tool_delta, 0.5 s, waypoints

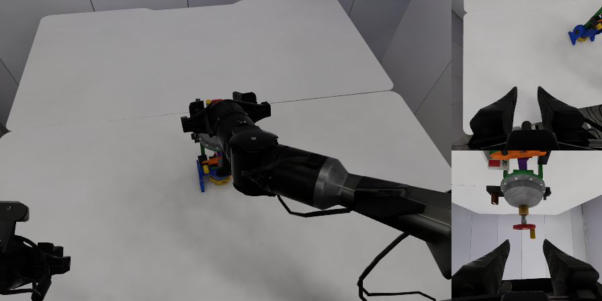R -14 406 414, -22 41 88, -97 -1 -24, 60. L -295 512 176, 0 87 50, 100 0 -1, 36. Camera 688, 0 80 60, 100 0 0

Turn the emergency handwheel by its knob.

R497496495502500500501 L500500501500500500501
